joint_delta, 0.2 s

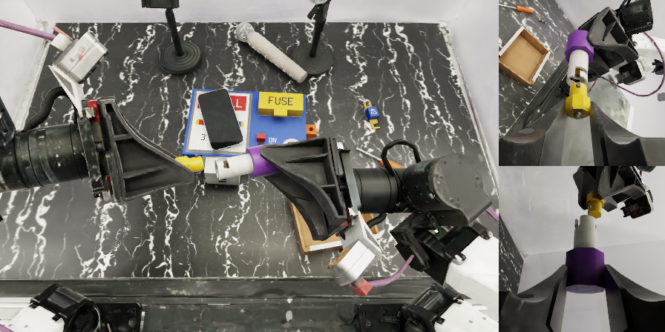R joints 35 56 30 43 -57 -72, 176 -24 336, -7 99 14, 5 -14 99, 36. L joints -25 52 65 -31 46 -36, 160 80 363, 29 -93 -21, -58 -35 73, 22. Camera -2 1 717, 42 0 -91, 0 -100 0

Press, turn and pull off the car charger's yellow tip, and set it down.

R405434473467484516464 L353675714257319564478
